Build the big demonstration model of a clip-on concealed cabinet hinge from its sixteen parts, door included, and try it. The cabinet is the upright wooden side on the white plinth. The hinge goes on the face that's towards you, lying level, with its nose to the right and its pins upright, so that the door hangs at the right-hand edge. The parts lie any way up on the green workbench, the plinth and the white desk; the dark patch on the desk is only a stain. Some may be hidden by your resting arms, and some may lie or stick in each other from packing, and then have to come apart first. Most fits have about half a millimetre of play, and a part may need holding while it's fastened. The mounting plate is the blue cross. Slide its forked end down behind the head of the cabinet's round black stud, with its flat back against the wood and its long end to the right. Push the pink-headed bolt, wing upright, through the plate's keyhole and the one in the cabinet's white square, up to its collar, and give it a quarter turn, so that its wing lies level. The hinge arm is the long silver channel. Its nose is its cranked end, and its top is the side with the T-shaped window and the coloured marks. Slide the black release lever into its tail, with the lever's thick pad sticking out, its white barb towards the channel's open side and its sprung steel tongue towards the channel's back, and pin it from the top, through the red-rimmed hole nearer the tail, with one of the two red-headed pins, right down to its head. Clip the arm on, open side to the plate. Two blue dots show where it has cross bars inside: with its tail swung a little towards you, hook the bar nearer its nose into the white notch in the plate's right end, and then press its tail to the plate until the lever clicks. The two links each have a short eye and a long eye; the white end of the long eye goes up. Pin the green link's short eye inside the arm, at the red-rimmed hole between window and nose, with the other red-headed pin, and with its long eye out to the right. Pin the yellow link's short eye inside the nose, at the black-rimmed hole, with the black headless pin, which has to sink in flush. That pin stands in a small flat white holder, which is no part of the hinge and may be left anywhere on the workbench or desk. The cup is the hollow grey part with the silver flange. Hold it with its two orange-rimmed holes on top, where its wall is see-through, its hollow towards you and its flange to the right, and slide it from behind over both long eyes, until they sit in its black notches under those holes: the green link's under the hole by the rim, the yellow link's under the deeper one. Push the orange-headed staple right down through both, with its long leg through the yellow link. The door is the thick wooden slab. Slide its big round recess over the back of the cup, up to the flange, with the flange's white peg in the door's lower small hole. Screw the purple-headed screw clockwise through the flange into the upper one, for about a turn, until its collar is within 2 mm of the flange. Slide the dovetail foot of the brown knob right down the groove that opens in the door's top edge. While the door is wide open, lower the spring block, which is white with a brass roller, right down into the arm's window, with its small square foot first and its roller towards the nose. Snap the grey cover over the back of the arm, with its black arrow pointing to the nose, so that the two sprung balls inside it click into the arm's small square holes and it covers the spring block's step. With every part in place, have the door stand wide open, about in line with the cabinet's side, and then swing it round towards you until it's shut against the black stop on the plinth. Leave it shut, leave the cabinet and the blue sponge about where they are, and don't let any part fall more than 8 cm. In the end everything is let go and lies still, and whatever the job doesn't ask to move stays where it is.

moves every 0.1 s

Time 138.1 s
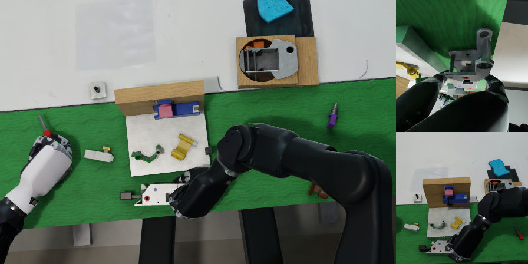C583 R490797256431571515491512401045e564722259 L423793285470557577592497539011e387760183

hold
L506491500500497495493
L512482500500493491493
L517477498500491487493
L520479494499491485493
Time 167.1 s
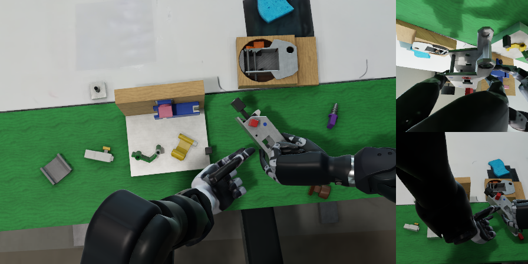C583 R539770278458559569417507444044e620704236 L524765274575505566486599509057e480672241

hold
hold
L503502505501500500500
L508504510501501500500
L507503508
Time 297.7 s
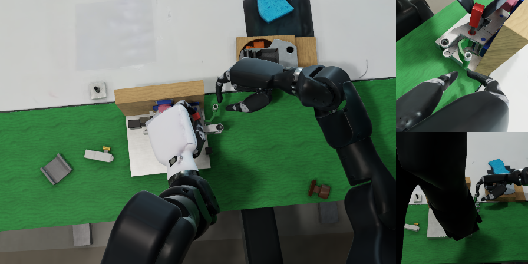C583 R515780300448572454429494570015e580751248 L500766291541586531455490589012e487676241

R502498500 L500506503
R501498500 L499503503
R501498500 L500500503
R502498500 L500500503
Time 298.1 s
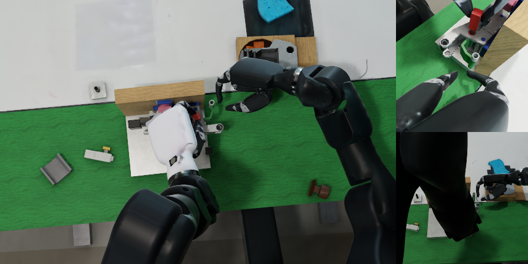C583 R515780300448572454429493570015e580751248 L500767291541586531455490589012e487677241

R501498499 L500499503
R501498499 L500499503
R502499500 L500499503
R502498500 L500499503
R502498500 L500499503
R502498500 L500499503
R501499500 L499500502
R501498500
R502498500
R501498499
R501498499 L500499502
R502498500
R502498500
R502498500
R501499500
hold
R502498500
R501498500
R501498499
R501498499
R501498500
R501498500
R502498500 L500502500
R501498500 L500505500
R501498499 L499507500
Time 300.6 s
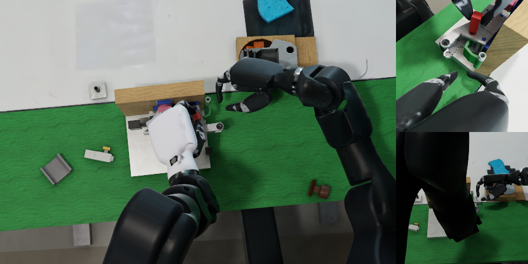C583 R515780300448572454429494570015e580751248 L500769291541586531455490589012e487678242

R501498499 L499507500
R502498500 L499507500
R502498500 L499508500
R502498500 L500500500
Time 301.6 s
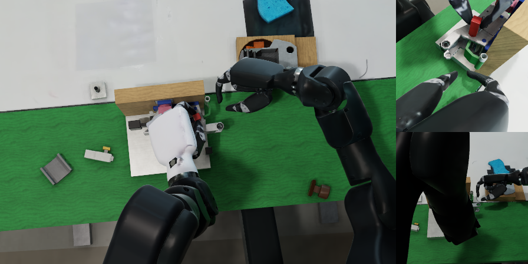C583 R515780300448572454429494570015e580751248 L500769292543584533455488589012e487680242

L498505499494499497493
L499505499494499501493
L499505499495499505493
L500500500500500500493
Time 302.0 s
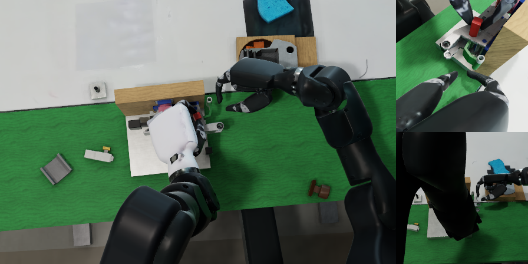C583 R515780299448572453428493570015e580751248 L500769292542586530455491589012e486679242

L500500500500500500493
L500502499
L501502499
hold
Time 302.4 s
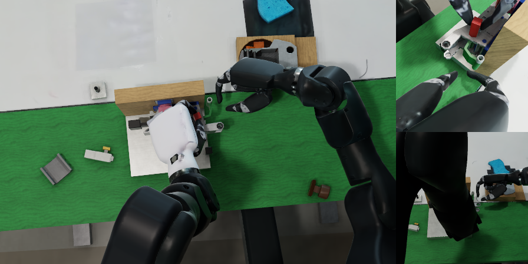C583 R515780299448572453428493570015e580751248 L500769292541586530455491589012e487679242

L500500499
L500498498
L500499498
L500500497
L501501497
L501500498
L501500498
L501500498
L501500498
L500501497
L501500498
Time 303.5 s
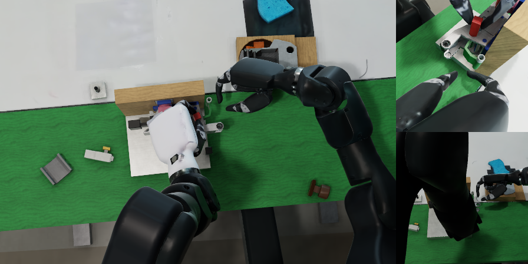C583 R515780299448572453428493570015e581751248 L500769292541586530455491589012e487679242

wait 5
L500501499500500500519
L500501499500500500519
L500501499500500500511
hold
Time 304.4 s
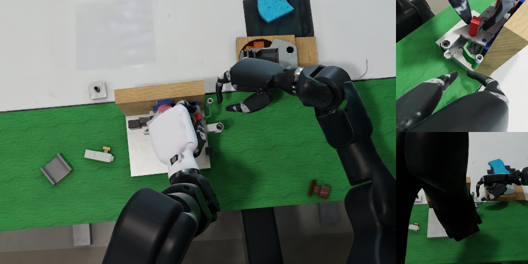C583 R515780299448572453428493570015e581751248 L500769291541586529455491589019e487678242

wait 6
L499497499
L498495497
L498494497
L498492498
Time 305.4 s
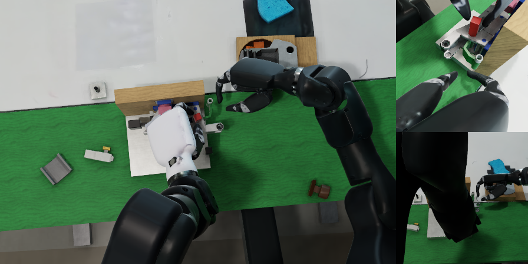C583 R515780300448572453428493570015e581751248 L499768290541587529455492589019e487677241

L499492498
L499492498
L499492497
L498492497
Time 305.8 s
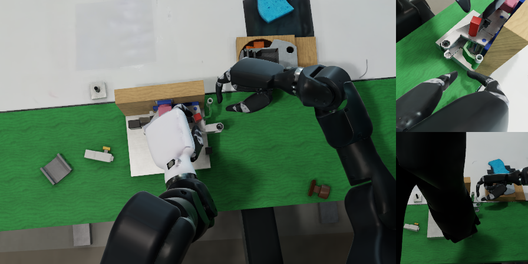C583 R515780299448572453428493570015e581751248 L498766289541587529455492589019e486675240

L498492497
L499494499
L500497500
hold
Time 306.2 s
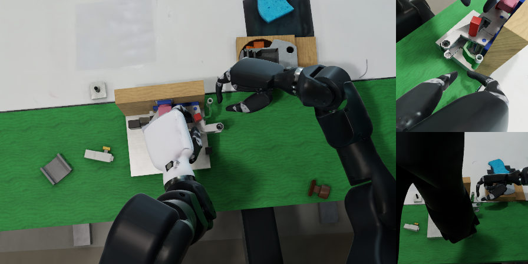C583 R515780299448572453428493570015e581751247 L498765288541587529455491589019e486674240

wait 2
R514497503503502499500
R528493506506505498500
R529495507505505498500
R536500503505506495500
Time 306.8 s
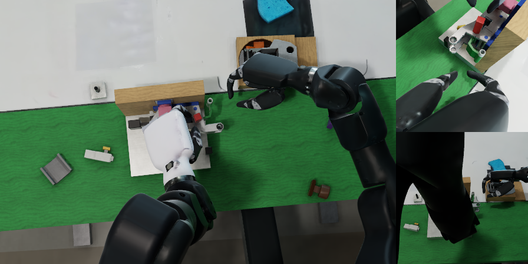C583 R521776301447575460430489571015e588751246 L498765288541586529455491589019e486674240

R539499499507507494500
R544497496509508494500
R533501498505506495500
R534504495505505494500
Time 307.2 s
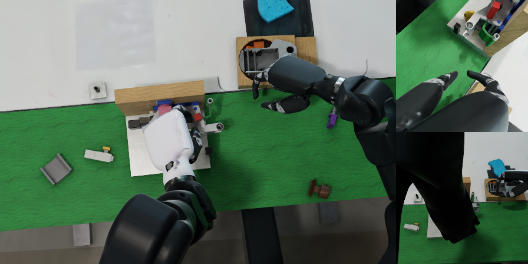C583 R533774300450582471434485574015e599751240 L498765288541586529455491589019e486674240

R536501493507506493500
R542499490508506493500
R533502493504505495500
R533504493504504494500
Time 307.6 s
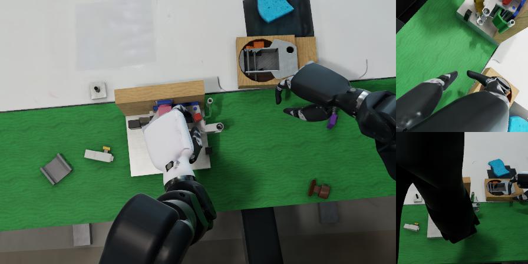C583 R544773297454587481437483576015e609751233 L498765288541586529455491589019e486674240

R536501492506504492500
R542499490507504492500
R532500494504504494500
R533502494503503493500
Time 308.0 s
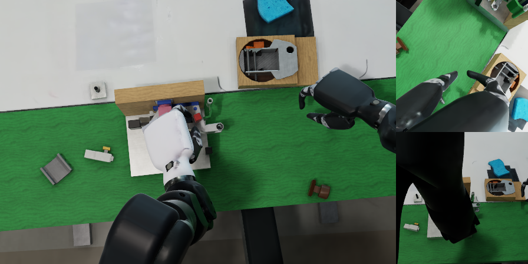C583 R555771294460591489438482576015e617749227 L498765288541586529455491589019e486674240

R536499494505502493500
R539497494505503492500
R531499496504503494500
R526500496503502495500
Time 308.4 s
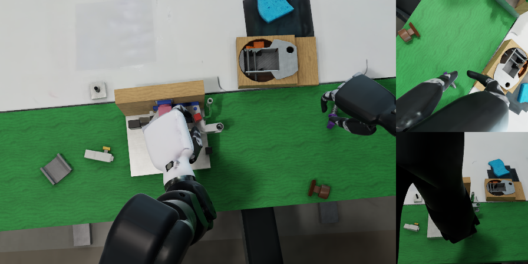C583 R566770292467594495438482577015e623746222 L498765288541586529455491589020e486674240

R523499497502501496500e514487489
R522499498502501496500e513487491
R520497499502502496500
R516497500502502497500
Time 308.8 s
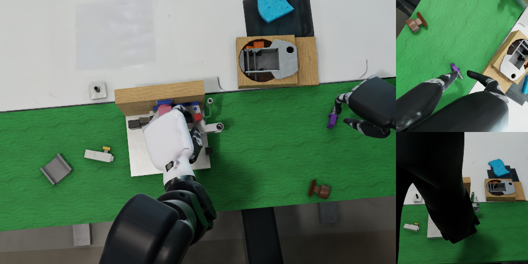C583 R572769292471596498438482577015e627742219 L498765288541586529455491589020e486674240

R513499499
R511500499
R510500499501501498500
R510499500
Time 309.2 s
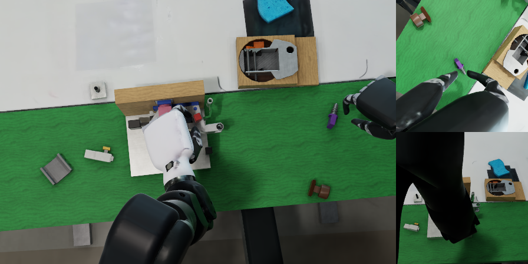C583 R576768291472596500438483577015e629741218 L498765288541586529455491589020e486674240

R510499500501501498500
R507500500
R504501500
R502501500e503495499
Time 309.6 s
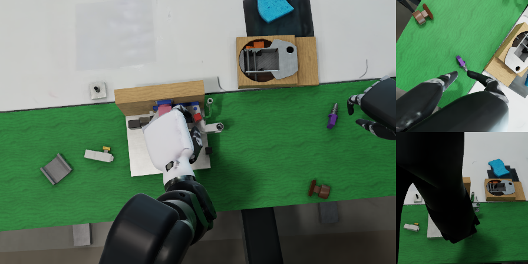C583 R577768291474596500438483577015e630740217 L498765288541586529455491589020e486674240

Re502496499
R502500500
hold
hold
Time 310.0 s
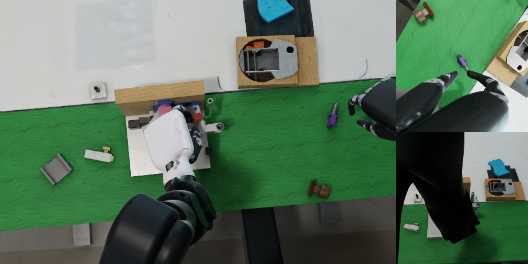C583 R578769291474597500438483577016e630739216 L498765288541586529455491589020e485673239

hold
L499487500500504498500
L498475499500508495500
L497464500501512493500
L496461501501515492500
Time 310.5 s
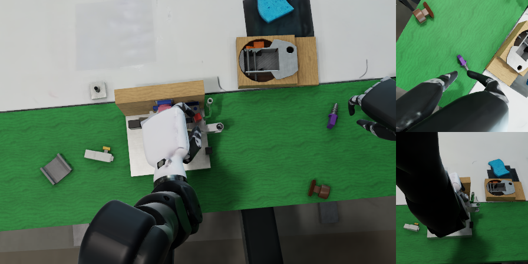C583 R578769291474597500438483577016e630739216 L499756287551583522468494595020e477666237

L496462499502517492500e434477495
L496463497502516493500e428483496
L497468493501516492500
L498473490501517493500
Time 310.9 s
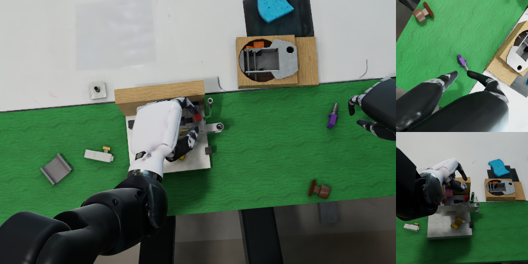C583 R578769291474597500438483577016e630739216 L500743285562578510493493599020e454659235

L499477488502517496477
L499477487504518497477e447501491
L499480487504518499494e444507492
L497484488503517498500
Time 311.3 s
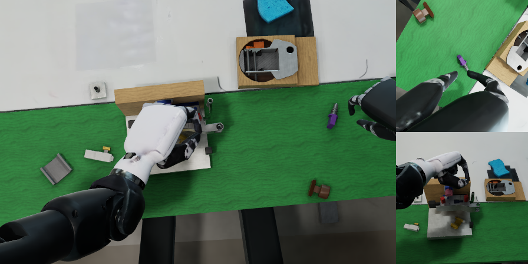C583 R578769291474597500438483577016e630739216 L501734279564576497520487597000e438658231

L496490488504517500500
L497492489505517502500
L496497491505516504500e470512496
L494500494506516506500e471515498
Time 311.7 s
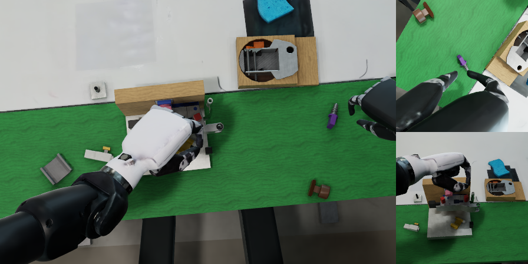C583 R578769291474597500438483577016e630739216 L501732273558580486546482587000e428660228

L494504498506515506500
L493508500506515507500
L494512503507515509500
L493516506507514511500e493513508
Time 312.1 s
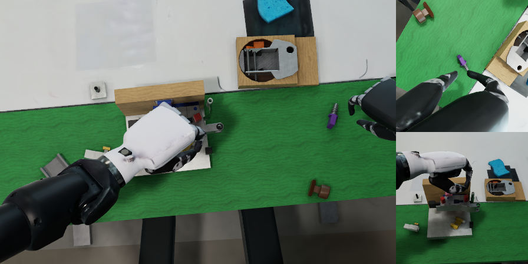C583 R578769291474597500438483577016e630739216 L500734273545588483567480572000e424663229

L493520510507513512500e496516511
L495522512507512511500
L495525517507511512500
L497528518507512513500
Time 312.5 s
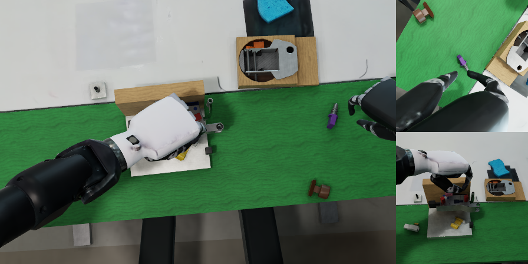C583 R578769291474597500438483577016e630739216 L499740276530594486579483558000e424667233

L500532521507512514500e514521521
L502535523508512515500e515524523
L503524515504507508500
L505521512503505506500
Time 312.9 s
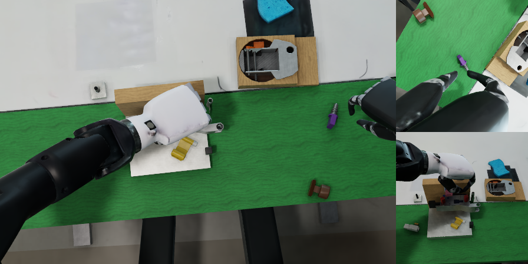C583 R578769291474597500438483577016e630739216 L499751284512599494590492544000e430674240

L505522513504506507500
L504522515504506507500
L505520511503506506500
L502515507502503504500e504513508
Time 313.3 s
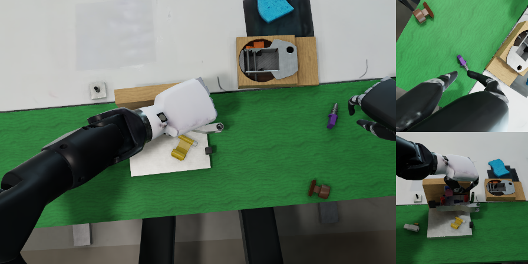C583 R578769291474597500438483577016e630739216 L501757289504600498593497536000e435678244

L501513505501502503500e501512506
L501512504
L500512506501500502500
L501511503
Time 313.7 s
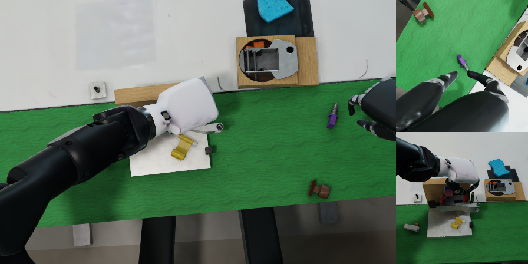C583 R578769291474597500438483577016e630739216 L502760290502600499594498535000e436681246

L501510504501501502500
L500510505
L501510504501501502500
L500508502
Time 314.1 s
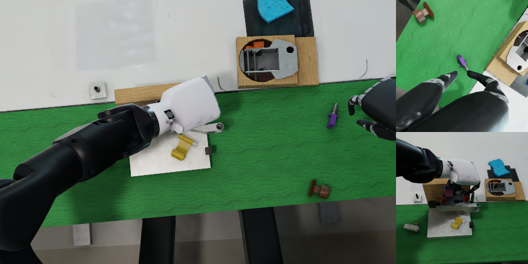C583 R578769291474597500438483577016e630739216 L502763291501600500594499534000e437683247

L500505501
L499503502
L499502502
L499502502
L499502502
L499502502
L499502502
L499502501
L499502501
L499502501
L499502501
L499502501
L499502501
L499502501
L499501501
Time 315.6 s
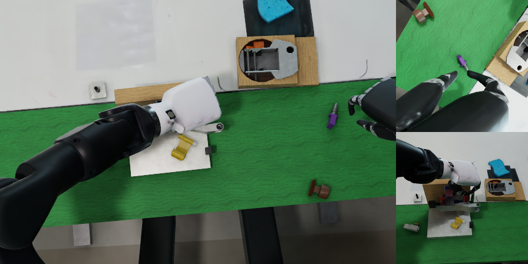C583 R578769291474597500438483577016e630739216 L502763291500600501594499534000e438684247

hold
L499504501
L499506501
L499508500
L500508500
L500509500
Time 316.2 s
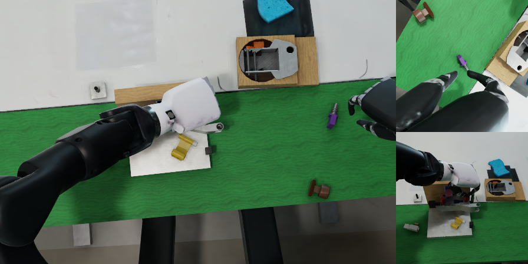C583 R578769291474597500438483577016e630739216 L502766291500600501594499534000e438685248

L500509501
L499509500
L499508500
L499507500
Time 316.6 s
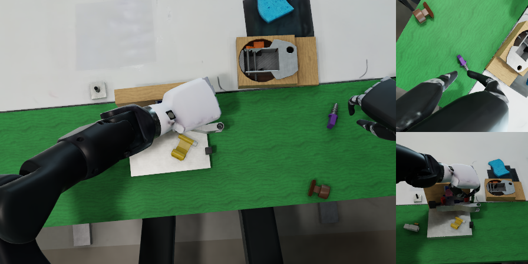C583 R578769291474597500438483577016e630739216 L503767292501600501594498534000e438686248

L498506499
L498506499
L498506499
L498506499
L498506499
L498506499
L498506499
L498495497
L498484496500499500500
L493485488501502503540
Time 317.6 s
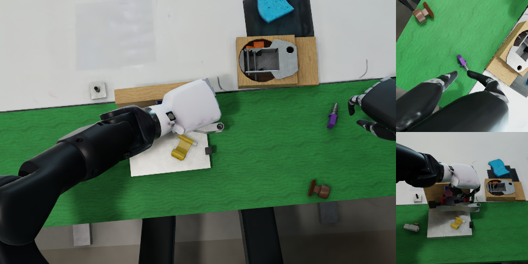C583 R578769291474597500438483577016e630739216 L502766291501600501594499533006e437685248

L490489481501505505540
L487499472503507505530
L485506467504509505511e482494491
L486509465504509504506e480498492
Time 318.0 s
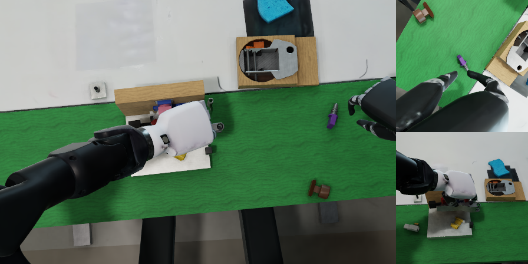C583 R578769291474597500438483577016e630739216 L498766281494600507597504523038e433681245

L489506467507510501500
L491505467510512499500
L495502471511512497500
L498499477511510495500
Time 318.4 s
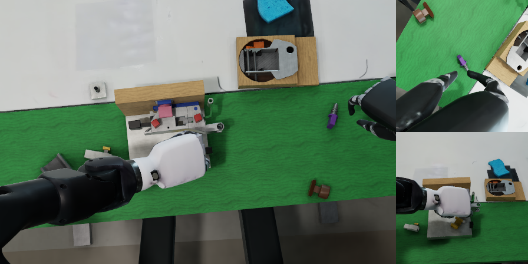C583 R578769291474597500438483577016e630739216 L495767271496597522600502508038e428681242

L502495485512509493500e472519495
L503495488513509492500e469525495
L503495494513507491500
L503496496512507491500
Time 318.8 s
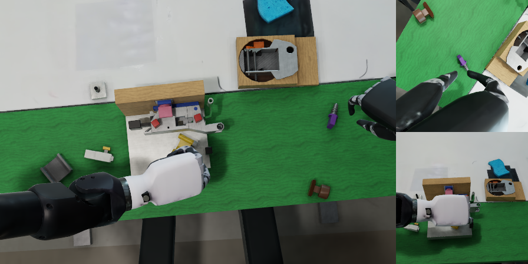C583 R578769291474597500438483577016e630739216 L497764267512589543599490492038e418689241

L503497499513507491500e477529496
L502499501513507492500e475534495
L499504504512505492500
L497507507513506493500
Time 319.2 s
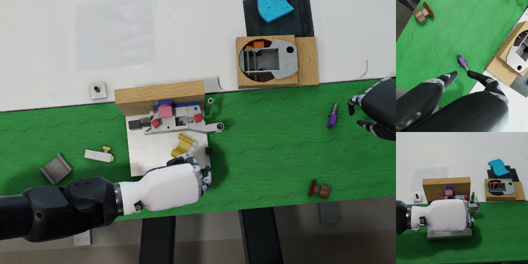C583 R578769291474597500438483577016e630739216 L499763267528577558596483477038e411699240

L494516508514507496500
L491523508515507497500e482544493
L487532507512507500500e484545492
L484538505508505502500
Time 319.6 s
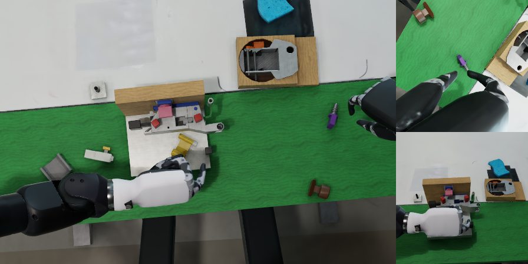C583 R578769291474597500438483577016e630739216 L496771270537562569591488461038e406713238

L485537505506504503500
L488530503504504503500
L491524501502503503500e492527491
L493519500501502502500e489527488
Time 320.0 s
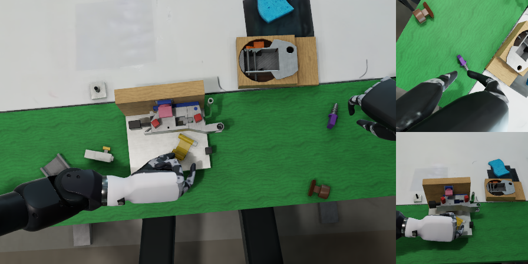C583 R578769291474597500438483577016e630739216 L492781271539560570589494455038e404721236

L494515500500500500500
L493513501501500501500
L495510500
L497507501501501501500e493517490
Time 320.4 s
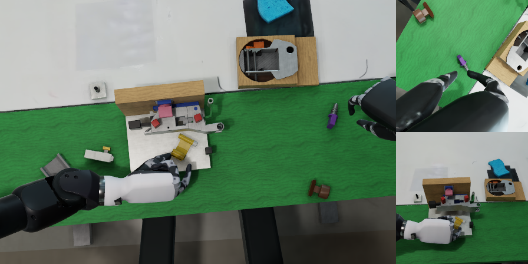C583 R578769291474597500438483577016e630739216 L490786271539559570589497454038e403727234

L497507501e492520488
L496507501500500500500
L495509500
L497505500
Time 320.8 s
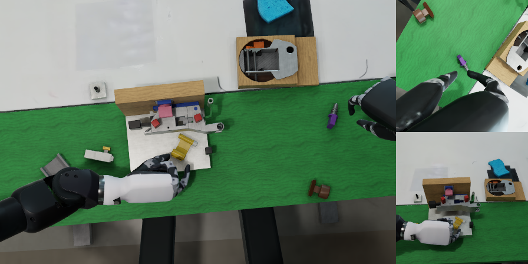C583 R578769291474597500438483577016e630739216 L489789271539559570588497453038e401732231

L499502501e497507495
L500500501e497506495
L499500500
hold
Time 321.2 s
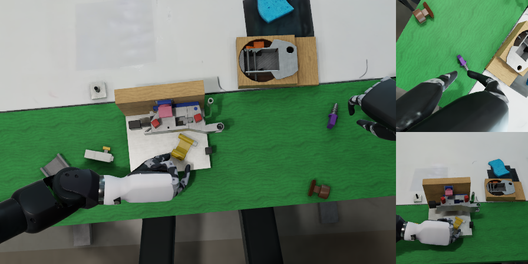C583 R578769291474597500438483577016e630739216 L489789271540559570588497453038e401734231

hold
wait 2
L500502502
L501504503
L501507505500501501500
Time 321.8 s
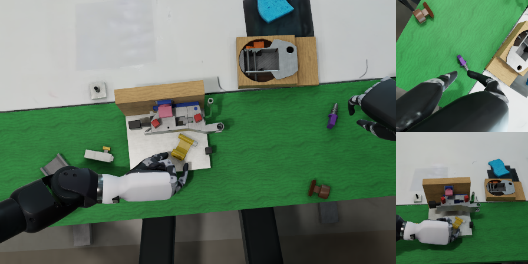C583 R578769291474597500438483577016e630739216 L489790272539559571588498453038e401734230

L502506504e501514497
L502503502e500512495
hold
hold
